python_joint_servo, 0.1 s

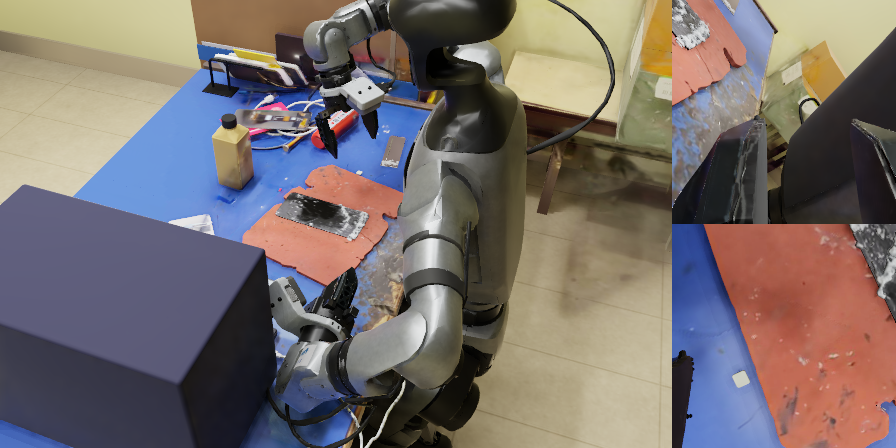R joints -103 -76 100 -8 31 -27 80, 195 -136 105, -35 17 -92, 50 86 -3, 79. L joints 34 82 1 -11 -81 14 -82, 107 150 91, 6 -100 2, -57 -2 82, 28. Camera -111 747 783, 26 -68 -68, -93 -36 0
right.servo_j([-1.802, -1.328, 1.737, -0.134, 0.543, -0.469, 1.402])
right.gripper.move(0.079)
left.servo_j([0.586, 1.425, 0.019, -0.192, -1.416, 0.249, -1.433])
left.gripper.move(0.028)

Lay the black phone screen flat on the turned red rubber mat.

right.servo_j([-1.818, -1.323, 1.730, -0.135, 0.550, -0.465, 1.401])
right.gripper.move(0.080)
